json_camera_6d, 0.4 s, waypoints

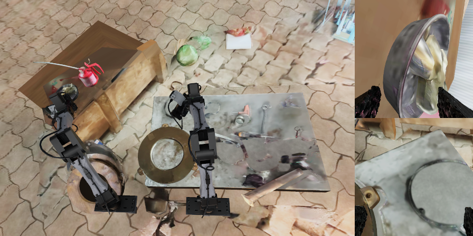R -6 -57 1212, -54 6 84, 50 -78 38, 93. L -647 -107 1304, -34 -38 86, -34 -80 -49, 58. Camera 1158, -9 -47 -88
{"right": {"position": [-0.006, -0.057, 1.212], "rotation": [-0.675, -0.628, -0.388, 0.503, -0.776, 0.380], "gripper": 0.093}, "left": {"position": [-0.647, -0.107, 1.304], "rotation": [-0.879, 0.456, -0.143, -0.337, -0.804, -0.490], "gripper": 0.058}}

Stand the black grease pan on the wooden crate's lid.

{"right": {"position": [-0.006, -0.057, 1.212], "rotation": [-0.675, -0.628, -0.388, 0.503, -0.776, 0.381], "gripper": 0.094}, "left": {"position": [-0.628, -0.105, 1.203], "rotation": [-0.949, 0.243, -0.198, -0.135, -0.887, -0.442], "gripper": 0.083}}
